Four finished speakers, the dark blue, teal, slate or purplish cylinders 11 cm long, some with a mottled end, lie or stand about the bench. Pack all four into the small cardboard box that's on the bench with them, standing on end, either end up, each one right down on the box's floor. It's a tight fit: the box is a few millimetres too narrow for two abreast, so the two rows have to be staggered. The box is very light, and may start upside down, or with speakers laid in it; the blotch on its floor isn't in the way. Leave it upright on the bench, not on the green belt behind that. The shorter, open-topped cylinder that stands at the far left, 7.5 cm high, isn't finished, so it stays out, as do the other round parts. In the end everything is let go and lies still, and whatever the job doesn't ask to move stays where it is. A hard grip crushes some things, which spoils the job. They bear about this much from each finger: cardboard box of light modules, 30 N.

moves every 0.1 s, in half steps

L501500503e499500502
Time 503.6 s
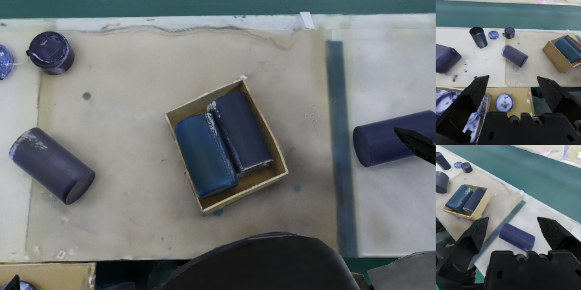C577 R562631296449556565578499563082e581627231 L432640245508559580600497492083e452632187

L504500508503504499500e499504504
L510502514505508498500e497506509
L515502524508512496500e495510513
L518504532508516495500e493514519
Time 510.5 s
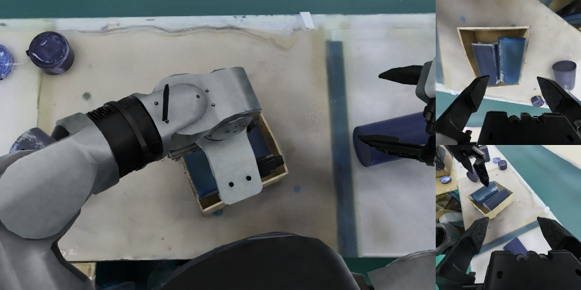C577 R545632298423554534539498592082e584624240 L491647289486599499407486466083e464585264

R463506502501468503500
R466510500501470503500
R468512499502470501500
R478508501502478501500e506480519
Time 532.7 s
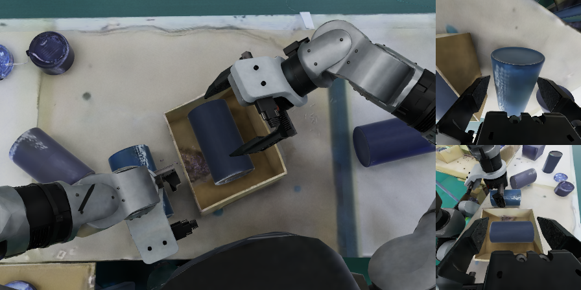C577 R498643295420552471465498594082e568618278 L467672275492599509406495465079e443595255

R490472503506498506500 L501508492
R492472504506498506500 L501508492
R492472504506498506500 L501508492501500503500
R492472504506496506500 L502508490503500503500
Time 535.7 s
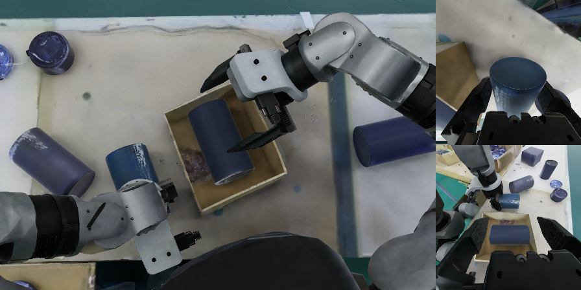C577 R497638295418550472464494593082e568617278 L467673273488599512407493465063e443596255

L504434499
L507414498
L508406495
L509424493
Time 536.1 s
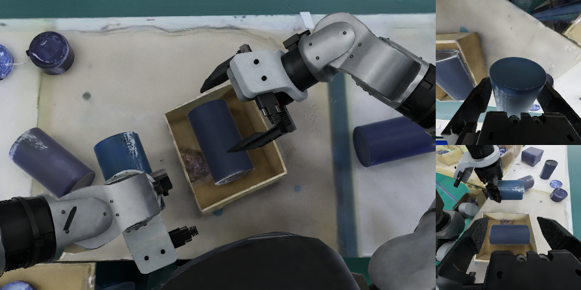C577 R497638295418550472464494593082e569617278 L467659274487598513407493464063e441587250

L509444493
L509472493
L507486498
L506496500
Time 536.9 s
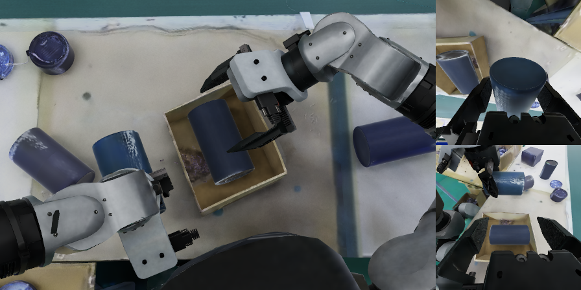C577 R497638295418550472464494593082e569617278 L468654273488599511406493466063e441584247

L503496503
L501498503
hold
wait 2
L501500503500496500490e499502502
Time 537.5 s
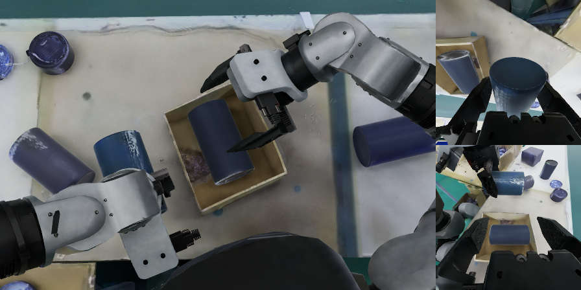C577 R497638295418550472464494593082e569617278 L468653272489599511406493466063e441584247

L505500508499490496490e499508504
L511500517496482488490e496516505
L516500527492470480490e492524504
L523496536491460473490e490532505
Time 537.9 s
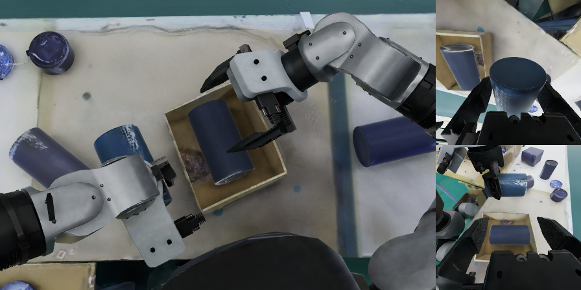C577 R497638295418550472464494593082e568617278 L470654275495600507411498455063e440587248

L529488542488452464490e488538504
L536480549487446455490e487542502
L537470558483440447490e485546499
L535460562480434438490e487550495
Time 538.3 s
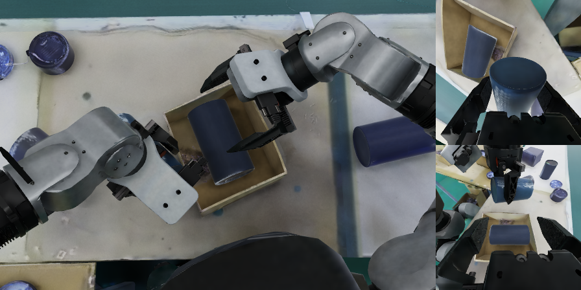C577 R497638295418550472464494593082e568617278 L474654281519598498433511427063e438595248

L528446570479430429490e486552491
L518434574482430421490e486552486
L499422578484428415490e487550483
L480414580487428412490e487548478
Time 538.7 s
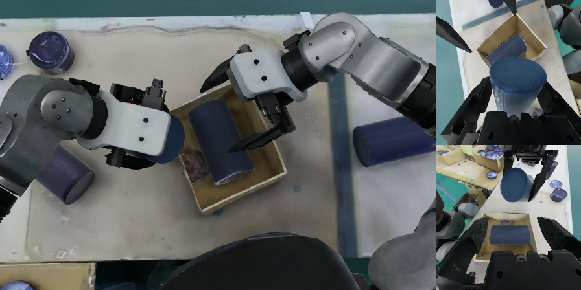C577 R497638295418550472464494593082e568617278 L476649289559581501478517404063e435604246

L457410578491430412490e489544477
L436412573497434414490e490542475
L418416562504438418490e492536474
L408422550507442426490e493532472
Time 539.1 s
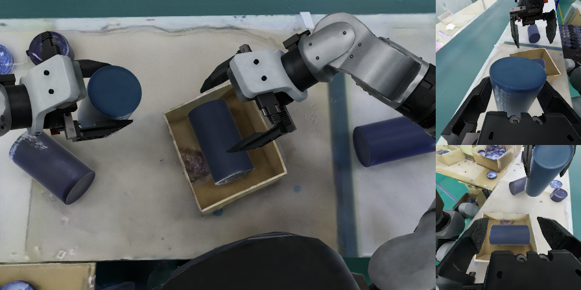C577 R497638295418550472464494593082e568617278 L467640299584546528527508404063e434612242

L408430537510448436490e494526475
L412440526512454449490e495520477
L426452516512466462490e496514482
L450462508511478474490e498506489
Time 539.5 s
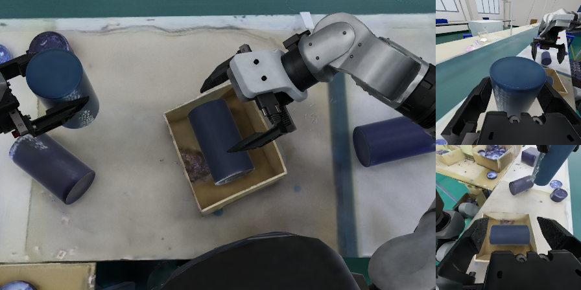C577 R497638295418550472464494593082e568617278 L454634303584522550552499414063e433617238

L473472505509490486490e498500495
L491480501508496495490
L496484501507498498490
L500484500507500498490
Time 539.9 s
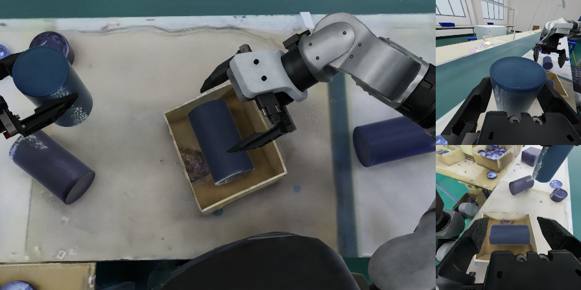C577 R497638295418550472464494593082e568617278 L453633303583518553554498416063e433617238

L500486500507500498490
L498486499506500500490
L498490499
L500492500
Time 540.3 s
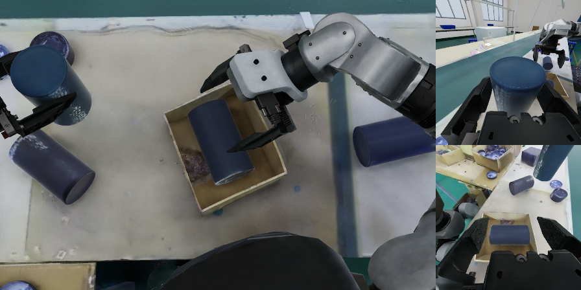C577 R497638295418550472464494593082e568617278 L453632303583517553554500416063e433616237

L499494502
hold
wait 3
R499502497503496499500e497498503
R494508487511486493500e491496507
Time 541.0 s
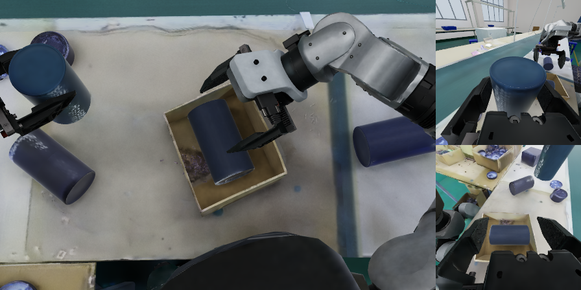C577 R497638295419551471463494593082e568616279 L452631303583517553554500416063e433616237

R489516473524470485500e483490517
R485524459540454478500e474482525
R488534451553442472500e468474529
R496542452563432465500e461468531
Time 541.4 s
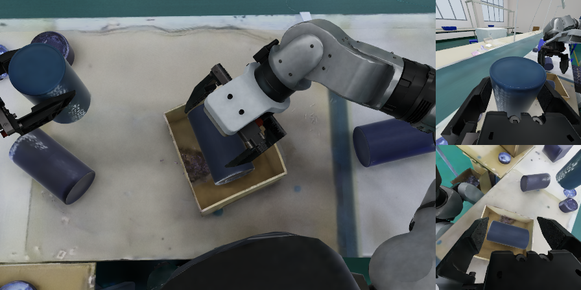C577 R493641287435567466438479576082e564613283 L452631303583517553554501416063e433616237

R507546458573426462500e457462531
R516544472579422463500e456454529
R524540485584420462500e457448525
R530530500584420462500e455444520
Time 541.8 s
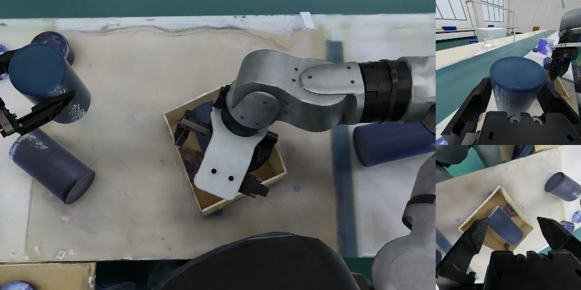C577 R494646280465592481408470525082e556604288 L452631303583517553554501416063e433616237

R532522512582424466500e459444515
R532512522577430468500e465446509
R529504525568438471500e469450504
R523496525557448476500e475458499
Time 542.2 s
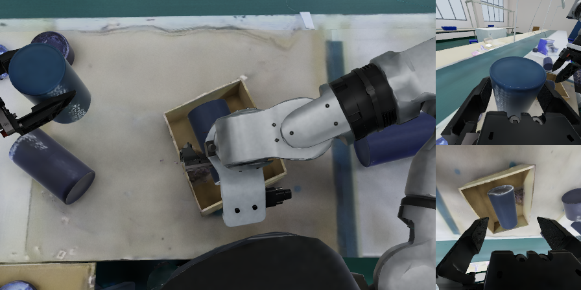C577 R499649281482598513405486474082e549595289 L452631303583517553554501416063e433616237

R518494521545462482500e482466498
R512496515527476489500e490478498
R507500509515488495500e494490498
R504502508505496498500
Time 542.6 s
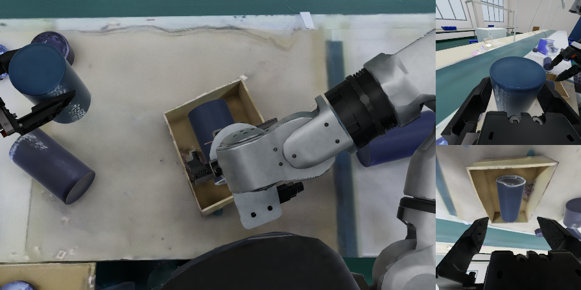C577 R501649282485596525409497459082e547591289 L452631303583517553554501416063e433616238

R502500507
R502498507
R502498507
R501500504
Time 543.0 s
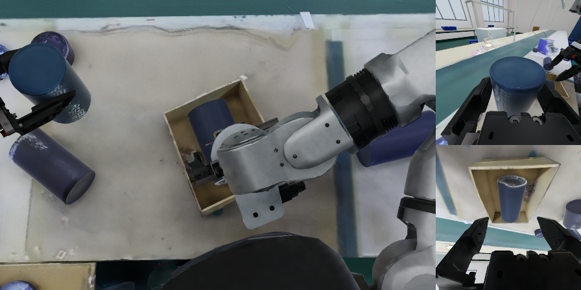C577 R501649282486596525409498458082e547591289 L452631303583517553554501416063e433616238

R501500504
hold
hold
hold
R499512502
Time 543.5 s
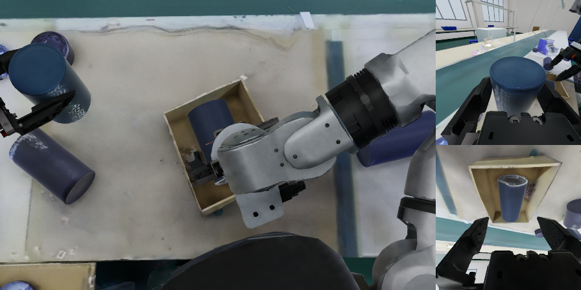C577 R501649282486595526409498458082e547591289 L452631303583517553554501416063e433616238

R499524504
R499526502
R498528499500502500500
R498532499
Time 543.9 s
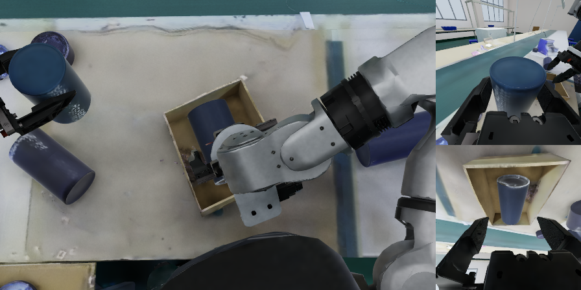C577 R501653283485595527409498458082e546593290 L452631303583517553554501416063e433616238

R498536499
R499536502
R500530500
R498528499
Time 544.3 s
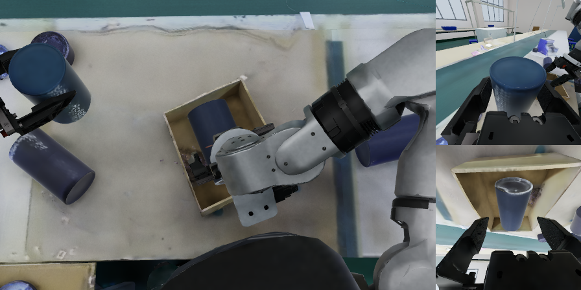C577 R501659284485595527409498459082e545597290 L452631303583517553554501416063e433616238

R499528497
R499530496
R501528496
R499524496
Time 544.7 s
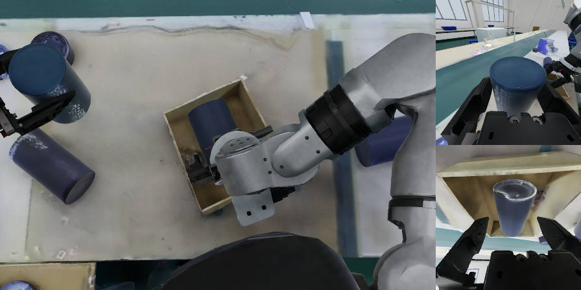C577 R501663284486595528409498460082e544600291 L452631303583517553554501416063e433616238

R499522496
R499520496
R501520496
R500518494
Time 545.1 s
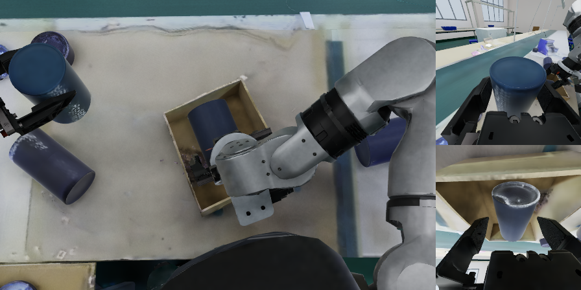C577 R501666284486595528408498460082e543602291 L452631303583517553554501416063e433616238

R500516494
R500516494
R500516494
R500516494
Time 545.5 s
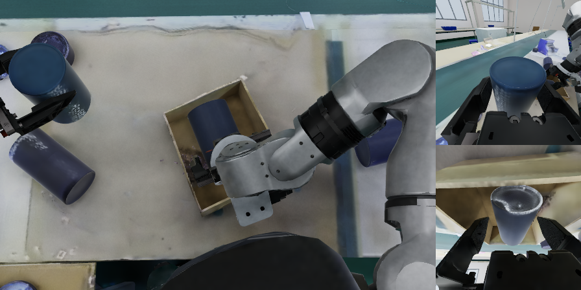C577 R501668284486595528408498460082e543603291 L452631303583517553554501416063e433616238

R500510494
R500510494
R499512491
R501516492
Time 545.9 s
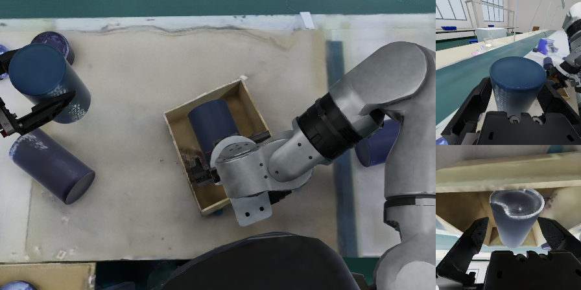C577 R501669284486595528408498460082e543604291 L452631303583517553554501416063e433616238

R501516492
R500516494
R500514494
R500510494
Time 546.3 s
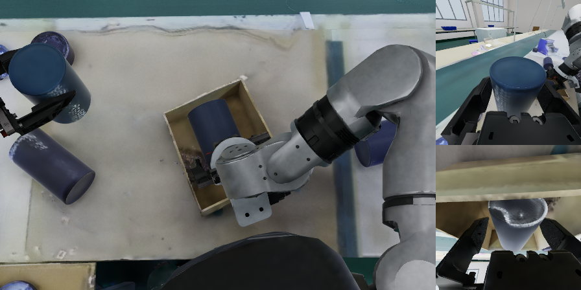C577 R501671284486595528408498460082e542605291 L452631303583517553554501416063e433616238

R501508492
R499506491
R501504492
R501504492
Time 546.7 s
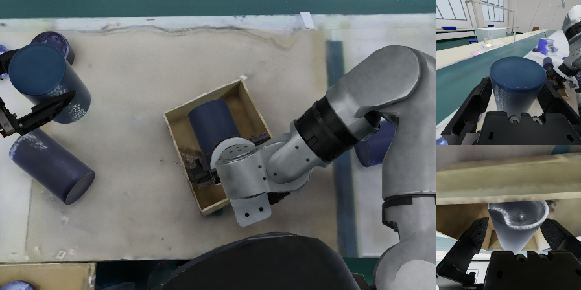C577 R501672284486595528408498460082e542606291 L452631303583517553554501416063e433616238

R501504492
R501504492
R500502494
R499500496
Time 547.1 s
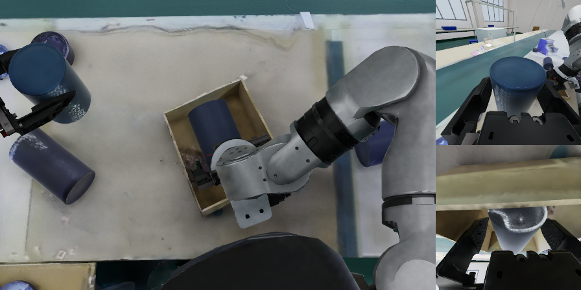C577 R501672284486595527409498460082e542606291 L452631303583517553554501416063e433616238

hold
hold
hold
R500500500499500502465
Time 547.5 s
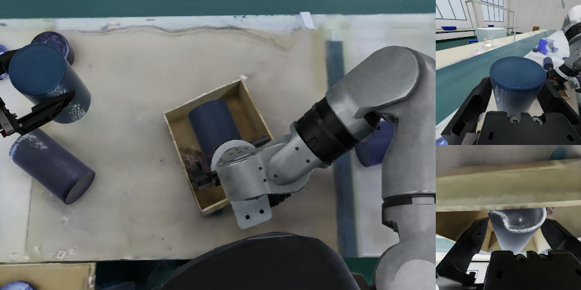C577 R501672283485595527409498459076e542606291 L452631303583517553554501416063e433616238

R500500500499500502465
R500486500499502502478
R501470503500502500485
R499432502500502500485
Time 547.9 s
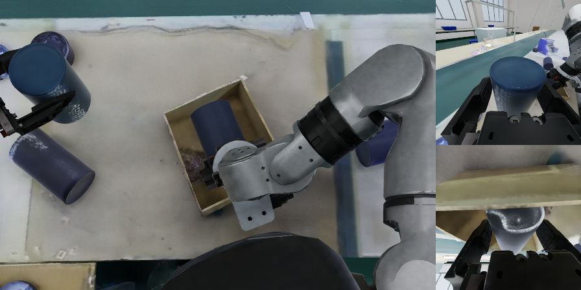C577 R502671283486596526409497459064e543605291 L452631303583517553554501416063e433616238

R494398504503500503485
R496398501495506507490
R496414494488510510490
R493442495479518516490
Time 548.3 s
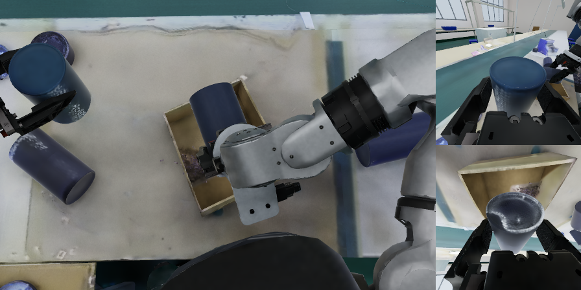C577 R501654283484596523407493464064e548595290 L452631303583517553554501416063e433616238

R492458497476524519490
R490468498473528522490
R491470501470530523490
R490470503470530523490
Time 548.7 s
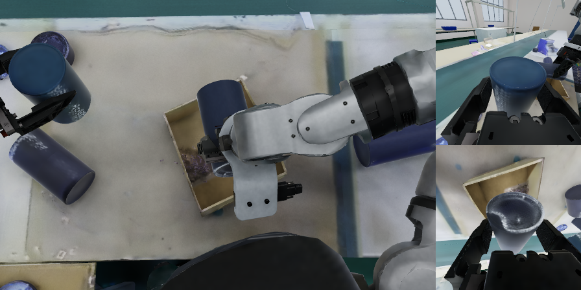C577 R501649283477597510404479481064e555593288 L452631303583517553554501416063e433616238

R490470505472530524490
R489468502472530524490
R490468505472532524490
R490470505477526522490
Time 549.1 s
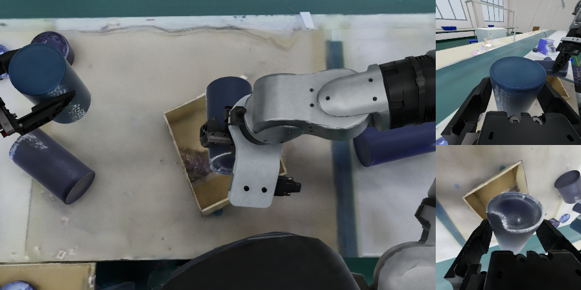C577 R500644283467594499406467503064e560592285 L452631303583517553554501416063e433616238

R489474507482522519490
R490482505491512512490
R491486507497508508490
R493490508500504506490
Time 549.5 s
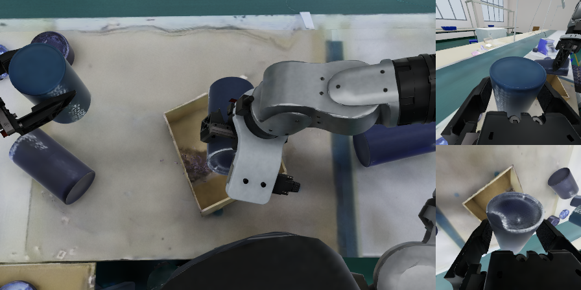C577 R500642283463593496408464511064e562592284 L452631303583517553554501416063e433616238

R493490508501502504490
R493490508
R494490511
R495492507
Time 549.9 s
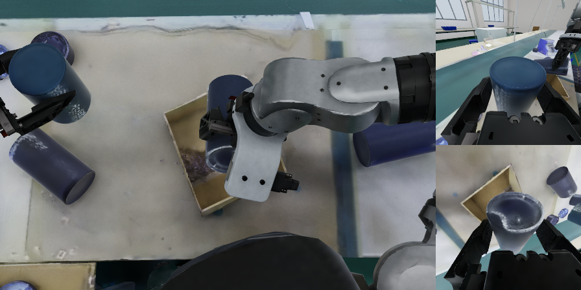C577 R499642284462592496408463512064e562592284 L452631303583517553554501416063e433616238

R496494505
R497496503
hold
hold
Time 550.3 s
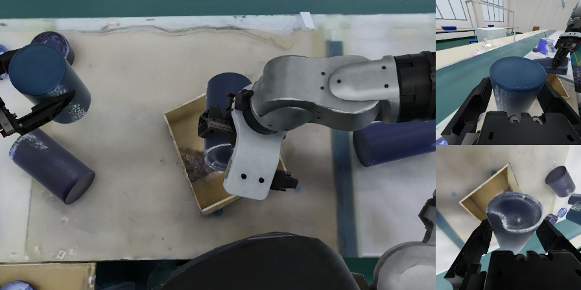C577 R499641285461592496408462512064e562593284 L452631303583517553554501416063e433616238

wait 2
R498500499499502502490e502502501
R493500495496504505490e502508501
R484500492490508509490e501516503
R477500487482510515490e501526504
R467494486474514520490e500534506
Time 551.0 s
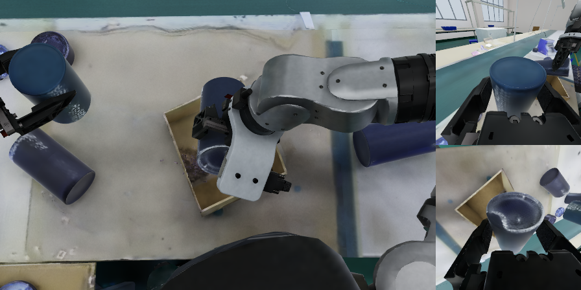C577 R496641283456589492411458519064e562596285 L452631303583517553554501416063e433616238

R461488490470522525490e501542504
R456482493465526528490e501548503
R456478497461530531490e503554499
R460474505458534534490e506560494
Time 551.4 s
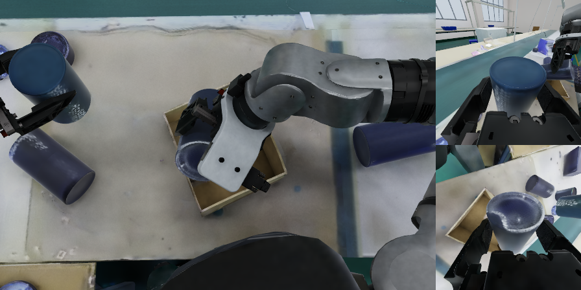C577 R490639283441578481424452544064e562605285 L452631303583517553554501416063e433616238

R466470513453540536490e511562487
R473466522450544537490e513562481
R483464530450546537490e515562476
R495466538451548536490e517560470
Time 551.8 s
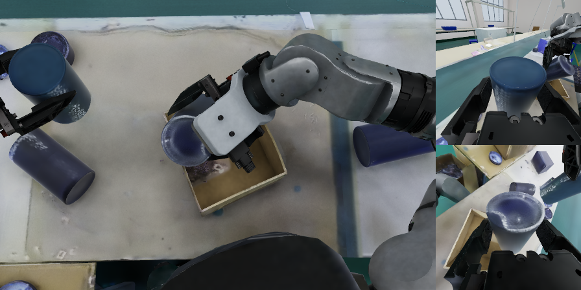C577 R487636289421558480450459576064e565616281 L452631303583517553554501416063e433616238

R507470545452548534490e517556466
R520476550452548532490e518550462
R529482549455546531490e519544460
R534486546461542526490e517538459
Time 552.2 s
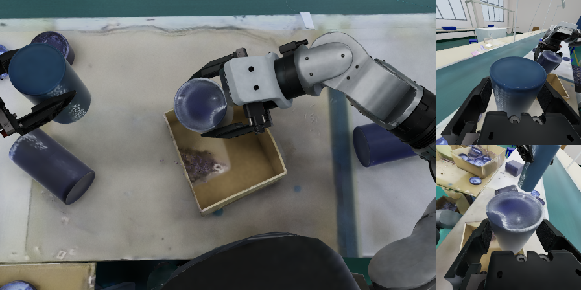C577 R493635299409540492482479596064e568625274 L452631303583517553554501416063e433616238

R536490541466538524490e515532463
R535492532472532520490e512524466
R530494522479524516490e511516474
R517494511488512510490e506510483
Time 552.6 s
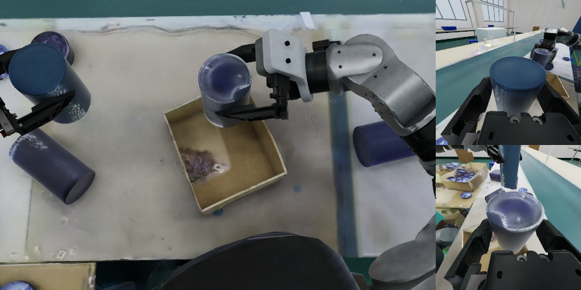C577 R499636306405531504503494600064e570629269 L452631303583517553554501416063e433616238

R506494500495504507490e503504492
R498494493
R498496489
R496496488
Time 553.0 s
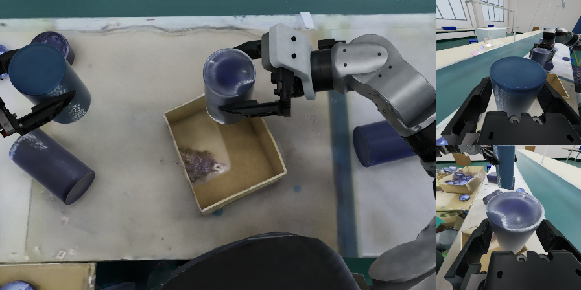C577 R501635307405529508507497600064e570630268 L452631303583517553554501416063e433616238

R496496488
R496494488501494503490
R496494488
R497496490
R498500495
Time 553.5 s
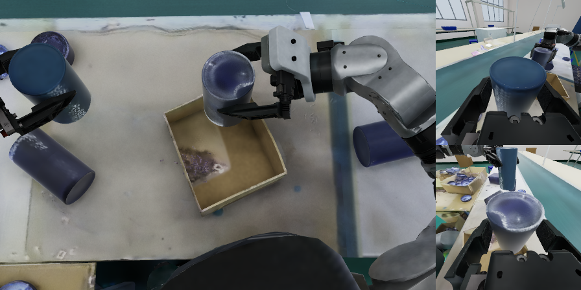C577 R500635306404528506505496600064e570630268 L452631303583517553554501416063e433616238

hold
hold
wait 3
R504508501
R508514501
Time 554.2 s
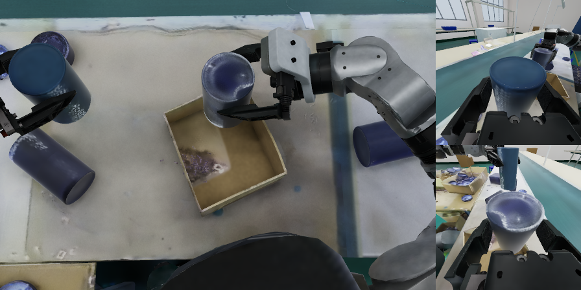C577 R500635306404528505505496600064e570630268 L452631303583517553554501416063e433616238

R508526501
R504532499
R500530500
R499530502
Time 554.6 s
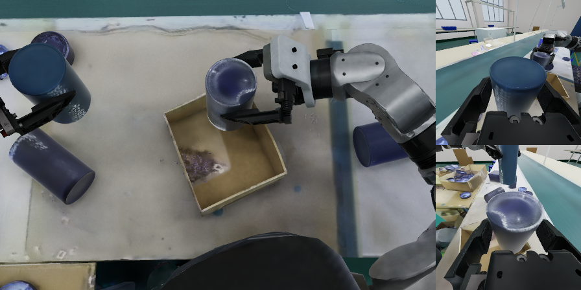C577 R501639306404528506505496600064e570631266 L452631303583517553554501416063e433616238

R499532502
R501536503
R502536501
R503536503
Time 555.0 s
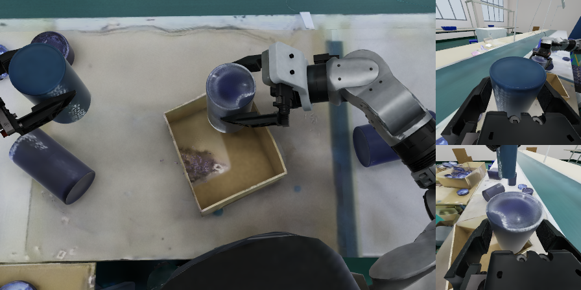C577 R501645307404528506505496600064e569634265 L452631303583517553554501416063e433616238

R504536506
R505536508
R502526505
R501518515
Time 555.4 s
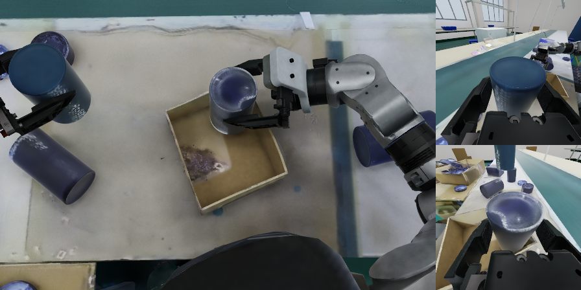C577 R502651308404528506505496600064e567635265 L452631303583517553554501416063e433616238

R498512523
R497512531
R501512528
R500510530
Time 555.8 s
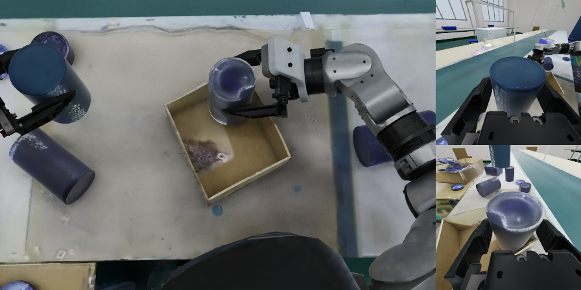C577 R502652312404528505504496600064e564635268 L452631303583517553554501416063e433616238

R500506530
R499506533
R500506530
R499506527
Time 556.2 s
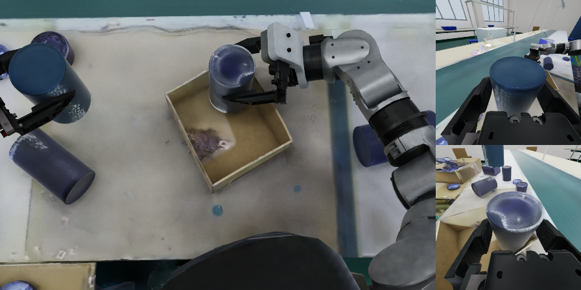C577 R502653317404528505504496600064e560634272 L452631303583517553554501416063e433616238

R498504523
R499504521
R499502515
R499502515
